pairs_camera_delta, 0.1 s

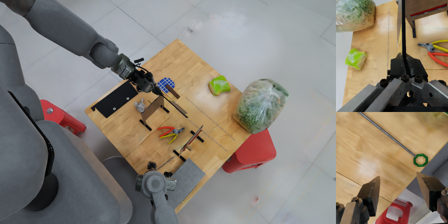R -89 283 984, -14 11 98, -19 97 -14, 52. L -25 -76 896, 68 44 59, -63 75 18, 4. Camera 1111, 0 -38 -93

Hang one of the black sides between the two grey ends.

R: position x=+0 y=+0 z=+0 rotation rx=+0.0 ry=+0.1 rz=+0.0 grip=-1 | L: position x=+21 y=-5 z=+0 rotation rx=-2.9 ry=-2.4 rz=+1.0 grip=-4
